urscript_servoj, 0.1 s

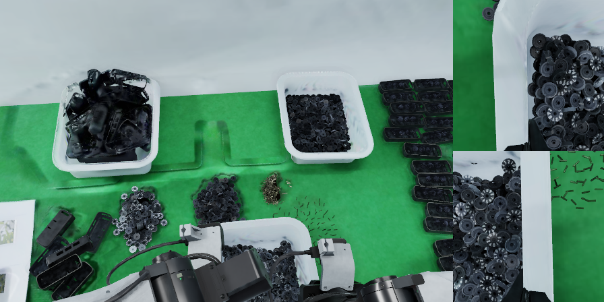R joints 95 55 28 -53 28 95, 65 -70 52, 45 19 -87, 1 -98 -21, 2. L joints -73 50 27 -51 -17 -74, 95 85 51, 35 -18 -92, 3 -98 20, 2. Camera -74 84 751, 53 -4 -85, -8 -100 0
servoj([1.6542, 0.9650, 0.4861, -0.9170, 0.4850, 1.6534]) # right
rq_move(250) # right
servoj([-1.2669, 0.8668, 0.4776, -0.8906, -0.2881, -1.2882]) # left
rq_move(250) # left

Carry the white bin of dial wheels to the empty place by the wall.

servoj([1.6594, 0.9162, 0.5878, -1.0773, 0.4877, 1.6696]) # right
rq_move(255) # right
servoj([-1.2577, 0.8318, 0.5850, -1.0315, -0.2854, -1.2796]) # left
rq_move(255) # left
